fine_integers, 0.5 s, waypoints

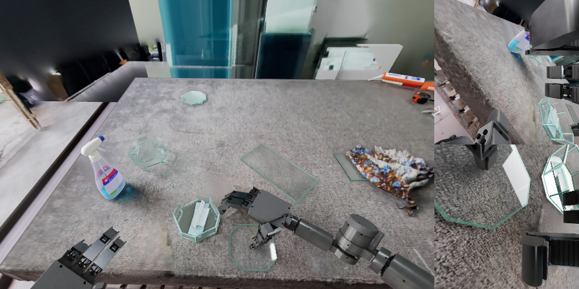R 368 -84 30, -12 37 -92, -90 -44 -6, 121, tips -59 -30 151, -101 -166 147, -77 -188 143, -6 -90 65. L 230 300 103, 45 -2 -89, 88 -15 44, 79, tips -60 69 138, -74 155 130, -52 182 130, -11 105 32. Base. Camera 58 1 696, 72 0 -69, 0 -100 -1
36781,-8431,2960,-24254,15008,4415,12087,-5918,-2995,15133,-10055,-16644,14652,-7727,-18822,14250,-552,-9047,6502,23041,29992,10275,21182,18109,4801,7873,-5962,6877,13840,-7391,15540,12962,-5231,18213,12986,-1122,10484,3185,0,0,0

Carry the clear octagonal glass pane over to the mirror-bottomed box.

36429,-7947,2827,-24364,14809,4470,12351,-5912,-2997,15132,-10070,-16665,14648,-7689,-18767,14261,-556,-9039,6471,23042,29990,10286,21185,18089,4797,8064,-5962,6877,13840,-7350,15458,12951,-5194,18140,12990,-1109,10482,3225,0,0,3
